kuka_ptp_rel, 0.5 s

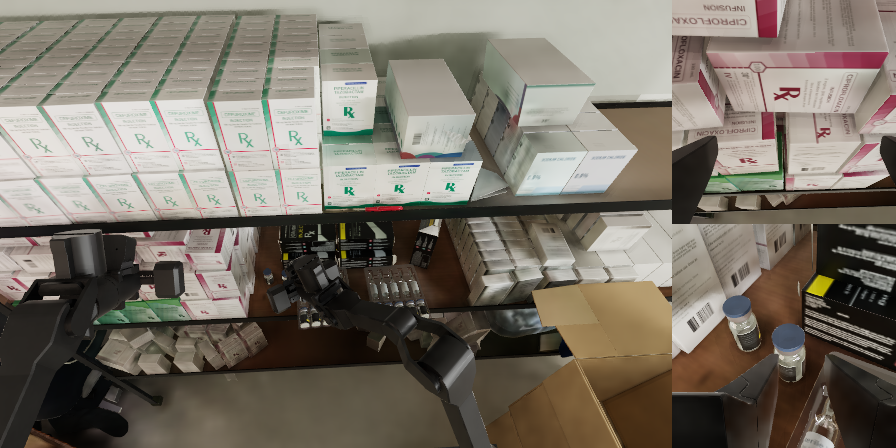R joints 40 123 78 13 5 9, 458 46 69, 70 46 -55, 50 -86 -8, 24. L joints -1 70 75 -45 0 1, 351 304 289, 76 -2 -65, -3 -100 -1, 86. Camera -44 -36 853, 66 -4 -75, -6 -100 0

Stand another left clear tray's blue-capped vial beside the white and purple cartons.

R: PTP_REL {A1 -0.86, A2 -1.73, A3 9.22, A4 -26.22, A5 -0.99, A6 7.24}
R: GRIP(23.7)
